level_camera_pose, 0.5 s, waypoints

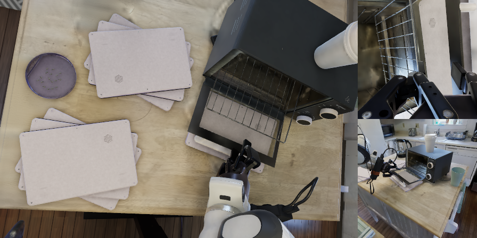R 338 634 -20, 48 57 66, -32 82 -47, 42. Camera 735, 26 96 8, 97 -26 0
R584658245548557566468582453042

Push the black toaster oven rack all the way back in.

R588659249550553568469585457042
